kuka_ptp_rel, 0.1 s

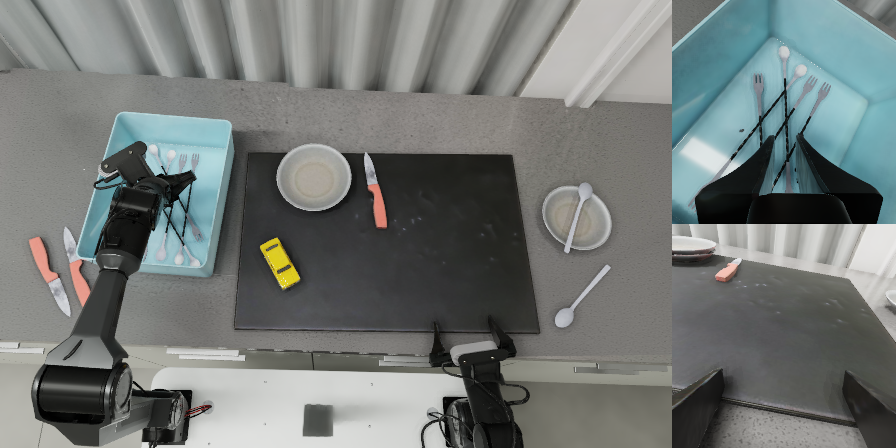R joints 2 -1 3 6 24 -11, 165 -273 23, 93 9 -37, 14 -98 11, 100. L joints -4 85 -71 14 47 -41, 387 316 107, 53 18 -83, 50 -85 14, 16. Camera 0 -1 921, 38 -2 -93, 3 -100 3

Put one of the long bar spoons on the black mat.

L: PTP_REL {A1 0.02, A2 -0.12, A3 0.16, A4 -0.04, A5 -0.11, A6 0.13}
L: GRIP(15.2)
